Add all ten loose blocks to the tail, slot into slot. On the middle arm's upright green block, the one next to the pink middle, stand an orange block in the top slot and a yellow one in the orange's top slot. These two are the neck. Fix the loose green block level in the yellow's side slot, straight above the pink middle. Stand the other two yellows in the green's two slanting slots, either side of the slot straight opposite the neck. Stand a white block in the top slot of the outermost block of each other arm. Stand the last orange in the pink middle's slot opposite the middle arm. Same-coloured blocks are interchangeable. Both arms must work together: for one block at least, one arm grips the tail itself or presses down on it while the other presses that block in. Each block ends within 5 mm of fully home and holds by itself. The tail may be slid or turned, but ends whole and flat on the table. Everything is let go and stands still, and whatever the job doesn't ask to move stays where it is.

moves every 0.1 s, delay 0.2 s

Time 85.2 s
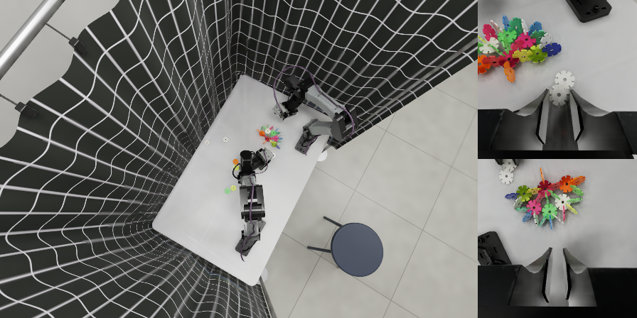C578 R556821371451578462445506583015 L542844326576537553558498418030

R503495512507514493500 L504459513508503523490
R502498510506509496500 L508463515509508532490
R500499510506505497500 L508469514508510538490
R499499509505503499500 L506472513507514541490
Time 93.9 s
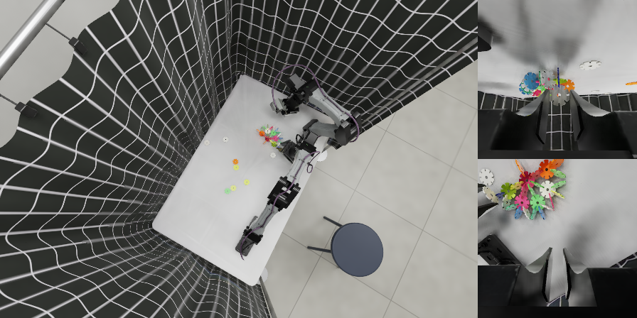C578 R558819374452585476461504592015 L554838337467591523436497423030

L501498500
L501498500
L500497500
L500498500
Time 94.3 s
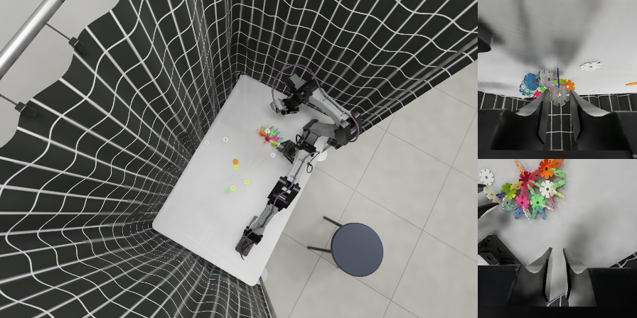C578 R558819374452585476461504592015 L554838337467591524436497423030

L501498500
L501497500
L501497500
L500498501
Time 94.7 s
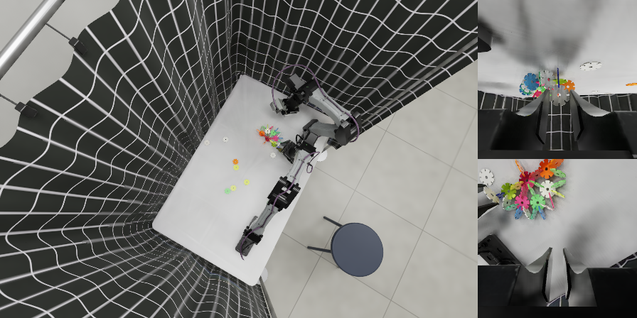C578 R558819374452585476461504592015 L554838337467591524436497423030

L500497501
L500497501
L501497500
L500497500
L500498501
L500498501
L500498500
L500498500
L500498500
L500498500
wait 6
L500500500
L500501500
L500503500
L500504499499500500490
L501512496496500500490
L502519492494501499490
L503531485489501498490
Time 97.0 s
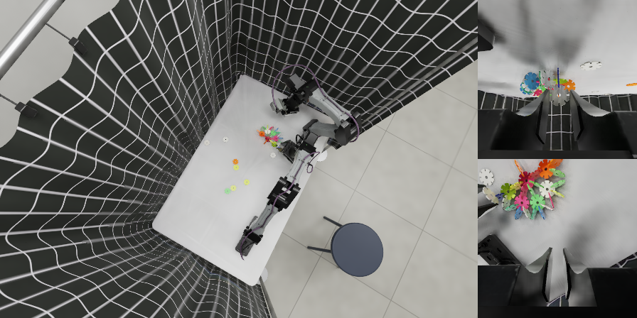C578 R558819374452585476461504592015 L555838337468592524436498423030

L503544478484501497490
L503545477484501497490
L504553471481500497490
L506562465477501496490
L505561466477500496490
L504560466477500496490
L502542478485500498490
